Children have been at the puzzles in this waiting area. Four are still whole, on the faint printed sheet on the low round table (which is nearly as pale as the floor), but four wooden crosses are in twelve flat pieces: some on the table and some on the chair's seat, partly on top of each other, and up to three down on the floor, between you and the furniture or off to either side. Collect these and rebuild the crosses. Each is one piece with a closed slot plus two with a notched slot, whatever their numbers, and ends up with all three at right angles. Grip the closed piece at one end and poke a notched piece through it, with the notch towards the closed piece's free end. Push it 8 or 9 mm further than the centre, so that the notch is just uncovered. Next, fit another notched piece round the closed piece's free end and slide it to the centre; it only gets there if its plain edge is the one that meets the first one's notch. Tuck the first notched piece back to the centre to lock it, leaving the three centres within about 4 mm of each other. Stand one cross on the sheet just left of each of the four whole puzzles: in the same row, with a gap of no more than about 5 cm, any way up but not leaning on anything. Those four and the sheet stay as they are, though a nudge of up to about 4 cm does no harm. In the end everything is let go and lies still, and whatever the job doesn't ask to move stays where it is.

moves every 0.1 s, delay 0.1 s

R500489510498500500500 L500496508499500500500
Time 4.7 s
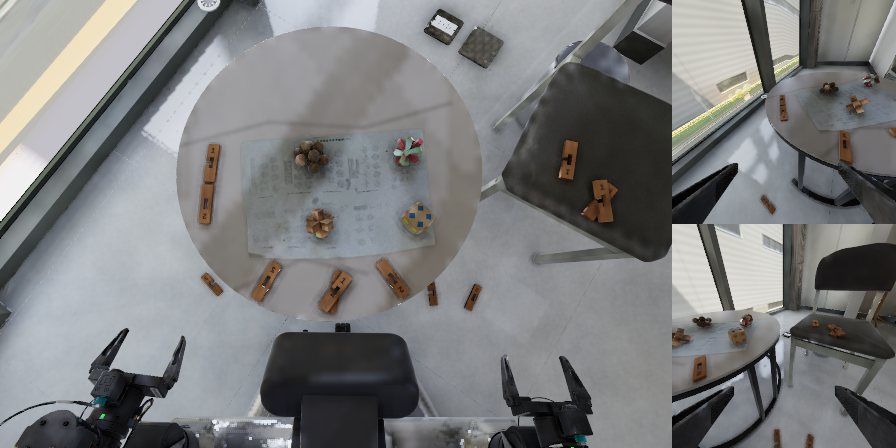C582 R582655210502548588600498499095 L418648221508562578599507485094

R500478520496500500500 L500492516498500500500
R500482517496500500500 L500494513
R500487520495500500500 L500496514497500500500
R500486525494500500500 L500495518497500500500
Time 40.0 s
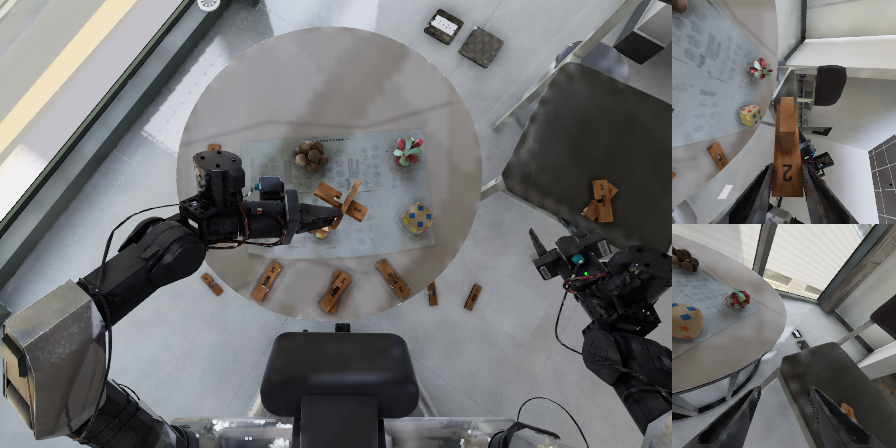C582 R593652269496567574580458542045 L499631269595530508528406519024

R533507507493510504500 L503501502512502500490
R534509506493510504500 L503501502511502500490
R536509507491511506500 L504500504514502500490
R533508506492510504500 L503501503512501500490
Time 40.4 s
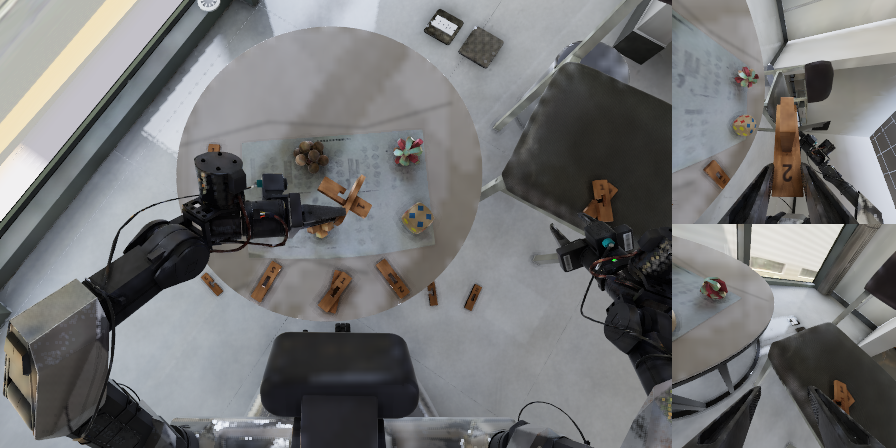C582 R606654271500574567588469534045 L500630270596527511527404499024

R533509507493510505500 L504502502512501500490
R535510506492512507500 L504502503515502501490
R533510506493510505500 L503501502512502501490
R533512506492510505500 L503501503511501500490
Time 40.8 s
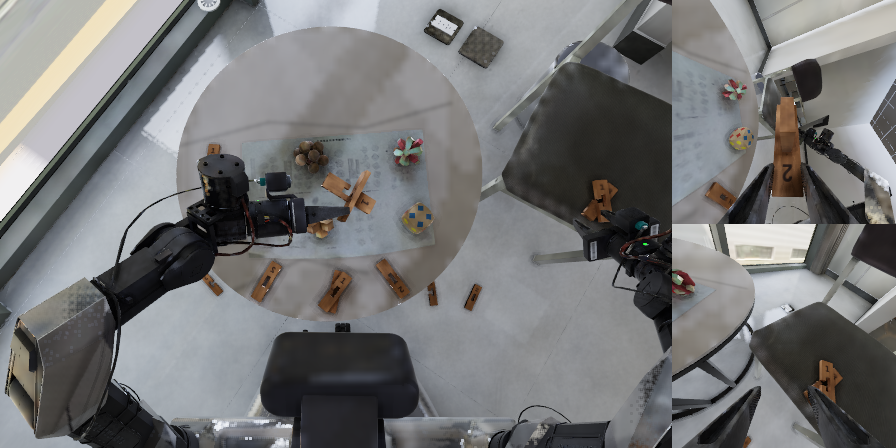C582 R617656273503580560594478525045 L502631271596525513527406481024

R536513506491511506500 L504501504514501500490
R532511506493509505500 L504502503512501501490
R530514505493509505500 L504503502511501501490
R526515504493509505500 L503502502511501501490
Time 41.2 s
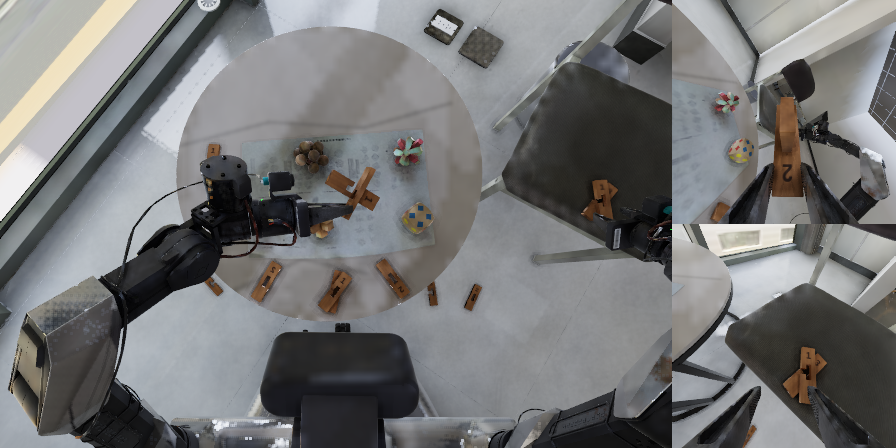C582 R628659275503586551598487515045 L503631272596522515526411464024

R525514504494508504500 L503502502510501500490
R521513502494507504500 L502501502508501500490
R515514502496505503500 L502502501507500501490
R509514501498503501500 L502501501507500501490
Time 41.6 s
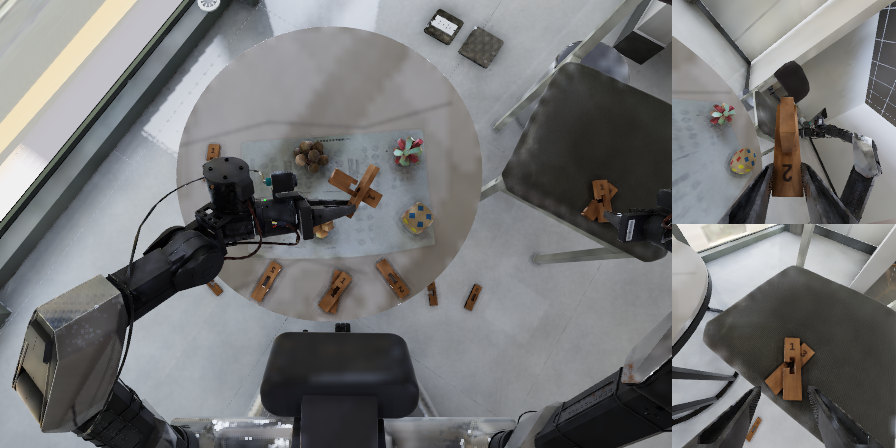C582 R635663277503589546599493507045 L504631273596521517526416453024

R505513500 L502501501506500500490
R503510500 L501501502505500500490
R503509500499501501500 L501502501505500501490
R502510499 L501501501505500501490
